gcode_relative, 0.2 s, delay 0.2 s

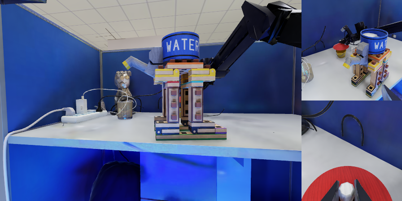R 701 -190 127, 83 44 -34, 47 -88 1, 16. L 231 193 341, 69 -72 -9, -73 -69 -2, 86. Camera -54 -23 124, 100 1 -4, 1 -100 -1

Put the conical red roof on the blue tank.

T1 G91 G1 X-12.8 Y5.1 Z36.9 A-0.1 B0.6 C1.6 S1.4
T2 G91 G1 X0.0 Y0.0 Z0.0 A0.0 B0.0 C0.0 S87.1
